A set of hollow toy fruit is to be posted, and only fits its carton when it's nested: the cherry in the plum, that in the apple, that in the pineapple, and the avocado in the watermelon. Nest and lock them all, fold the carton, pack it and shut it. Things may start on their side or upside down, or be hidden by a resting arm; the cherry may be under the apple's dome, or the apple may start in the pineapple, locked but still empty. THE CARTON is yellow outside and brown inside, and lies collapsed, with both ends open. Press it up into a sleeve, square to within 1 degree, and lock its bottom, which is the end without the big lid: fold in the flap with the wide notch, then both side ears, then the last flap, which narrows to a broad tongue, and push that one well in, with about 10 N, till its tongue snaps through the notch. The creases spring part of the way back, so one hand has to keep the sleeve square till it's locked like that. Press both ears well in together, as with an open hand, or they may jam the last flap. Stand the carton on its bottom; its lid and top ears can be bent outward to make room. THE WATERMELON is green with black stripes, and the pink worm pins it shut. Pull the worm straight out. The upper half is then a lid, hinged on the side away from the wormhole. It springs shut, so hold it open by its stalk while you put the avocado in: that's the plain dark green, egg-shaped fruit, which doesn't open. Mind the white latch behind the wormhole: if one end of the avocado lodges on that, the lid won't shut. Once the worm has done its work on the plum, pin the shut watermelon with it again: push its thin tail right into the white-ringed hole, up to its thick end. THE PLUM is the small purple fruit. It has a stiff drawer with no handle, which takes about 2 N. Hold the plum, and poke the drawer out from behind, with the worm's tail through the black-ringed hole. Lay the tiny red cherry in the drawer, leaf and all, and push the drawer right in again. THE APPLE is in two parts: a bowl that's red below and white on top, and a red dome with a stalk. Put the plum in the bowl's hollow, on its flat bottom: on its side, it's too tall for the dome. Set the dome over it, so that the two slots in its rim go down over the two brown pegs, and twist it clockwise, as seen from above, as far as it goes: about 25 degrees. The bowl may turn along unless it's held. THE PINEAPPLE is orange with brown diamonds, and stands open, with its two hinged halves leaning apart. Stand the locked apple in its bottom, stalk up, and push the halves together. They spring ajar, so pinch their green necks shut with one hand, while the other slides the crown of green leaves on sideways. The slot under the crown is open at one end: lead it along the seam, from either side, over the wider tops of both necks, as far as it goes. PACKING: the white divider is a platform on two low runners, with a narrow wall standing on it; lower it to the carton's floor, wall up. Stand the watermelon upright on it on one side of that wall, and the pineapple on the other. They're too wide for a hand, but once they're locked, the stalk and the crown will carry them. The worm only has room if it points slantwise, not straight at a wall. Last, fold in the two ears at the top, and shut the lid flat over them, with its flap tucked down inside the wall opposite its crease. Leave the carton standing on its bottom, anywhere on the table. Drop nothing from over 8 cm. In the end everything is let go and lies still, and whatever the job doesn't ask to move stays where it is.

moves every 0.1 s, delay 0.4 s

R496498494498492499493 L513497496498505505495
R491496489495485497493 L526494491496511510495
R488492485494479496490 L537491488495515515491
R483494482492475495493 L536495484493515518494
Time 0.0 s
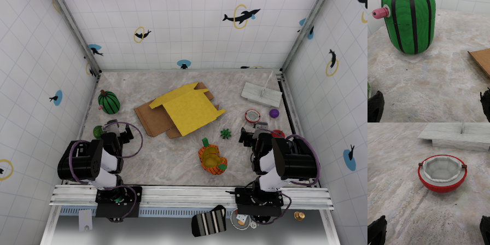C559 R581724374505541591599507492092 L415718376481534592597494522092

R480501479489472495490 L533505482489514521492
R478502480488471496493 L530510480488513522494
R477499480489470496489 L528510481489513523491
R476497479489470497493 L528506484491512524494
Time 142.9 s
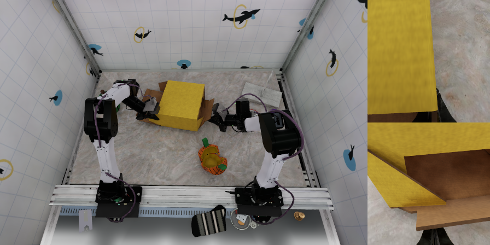C559 R527721386415543530535502594000 L465717385568571482474500403002

R490491504500501500500
R490492504
R490495504
R489496505
R489497506500502498500
R490498506500503498500
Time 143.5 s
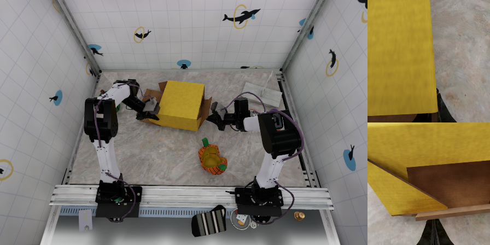C559 R524718387414541530533502594000 L465717385568571482474500403002

R490499507501503498500
R491501507500504497500
R492502507500504497500
R494505507500504497500 L502499499
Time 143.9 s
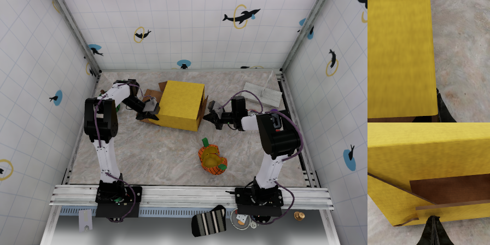C559 R520716387413541528532503595000 L464717385568572482474500404002

R496508507499505497500 L502499499
R497510507499505496500 L502499499
R497511507498505496500 L502498499
R496513507498505496500 L502499499
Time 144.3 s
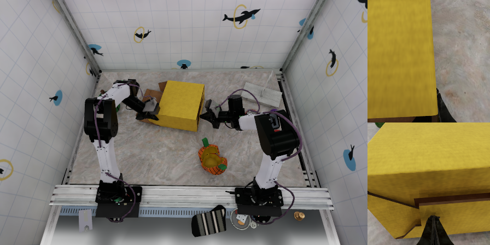C559 R517714387412539527530502595000 L464717385567572482474500404002

R496514507498506496500 L502498499
R494514507498505496500 L502498499
R492514507498505496500 L502498498
R491514506498504496500 L503498498
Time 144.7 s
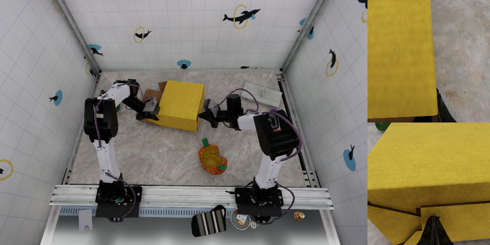C559 R515713387412538528530501595000 L464717385567572482474500404002

R489515506498503496500 L503498498
R488515505499503497500 L504498497
R487515505499502497500 L504498497
R486515504499502497500 L505498497
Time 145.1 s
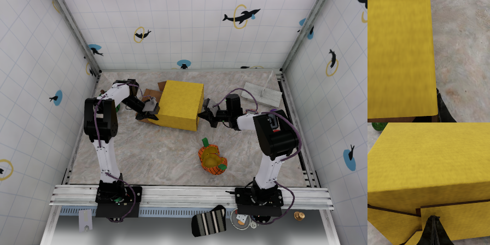C559 R514713388413539529532501595000 L464717385567572483475500403002

R486515504499501497500 L505498497
R486515504 L506498497
R485515503 L506498497
R486515502 L507497496499502498499
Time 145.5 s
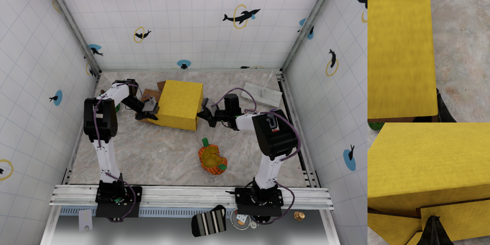C559 R513713389414540531534501594000 L463717385567573483475500403002

R487514502 L507497496499502498499
R488513502 L508496496499502497499
R489512502 L508496496499502497499
R489512501 L508496496499502497499
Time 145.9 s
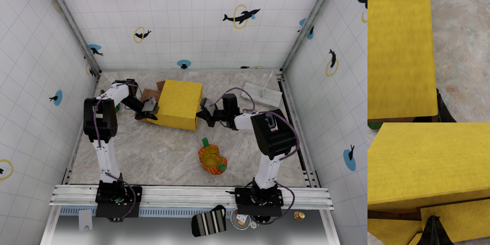C559 R512714390414541531534501594000 L463718386566573483476500403002

R489512501 L508496496499502497499
R489512501 L508496495499502497499
R489512502 L508496496499502497499
R489512501 L508496496499502497499
R489512501 L508496496499502497499
R489512501 L508496496499502497499
R489512501 L508496496499502497499
R489512501 L508496496499502497499
R489512502 L508496496499502497499
R489512501 L508496496499502497499
R489512501 L508496496499502497499
R489512501 L508496495499502497499
R497512499499498498500 L508496496499502497499
R506512496498497498500 L508496496499502497499
R514510495498497498500 L508496496499502497499
R521510495497497498500 L508496496499502497499
R528511495496499497500 L507496496499502497499
R532512494495500495500 L504496498499501497499
R536508499496503495500 L501497499
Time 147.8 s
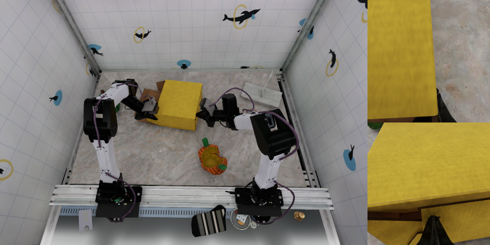C559 R512714389414541531534501594000 L462718386566573483476500403002

R540507505496506495500 L498498501
R545506505494506493500 L496500502
R548505502492505492500 L495501503
R538510497491504492500 L495501504
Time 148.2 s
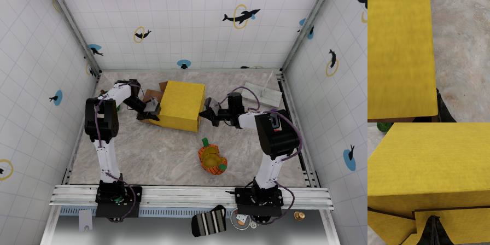C559 R517711389411537527528499596000 L465717384567572481474499404002

R535513492489502493500 L496502504
R533518488487502493500 L497502504
R533518489487502493500 L497502504
R529519489488503493500 L497501504
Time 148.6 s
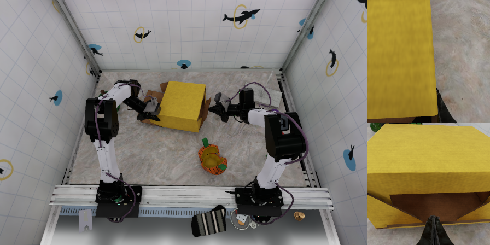C559 R529705393413537532532494595000 L466717383568571480473499404002

R524518488488502494500 L497501504
R521518487488502494500 L497501503
R521517489488502495500 L497501503
R520518489488503495500 L497501503
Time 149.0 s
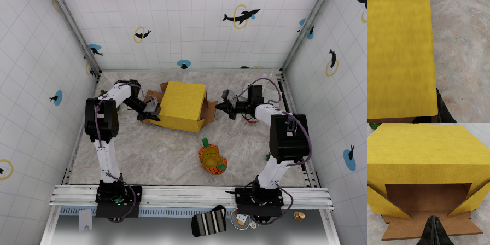C559 R537703394414539532532494595000 L466717383568571480473499404002

R518518488488503495500 L498501503
R518519488488503495500 L498502502
R518518489488503496500 L499502502
R517517490488503496500 L499502501
